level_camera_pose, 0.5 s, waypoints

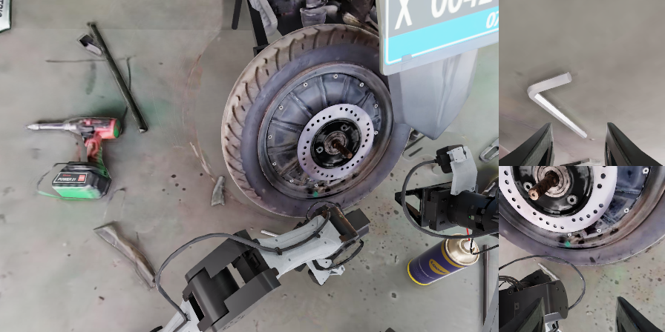R 300 601 271, -46 69 56, 89 33 32, 50. L 94 854 252, -32 91 26, -67 -2 -74, 37. Camera 892, 0 87 48, 100 0 0
R575650318454569556589533532050 L524714313468591526433498426037

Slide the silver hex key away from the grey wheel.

L529718318470592527433500425036
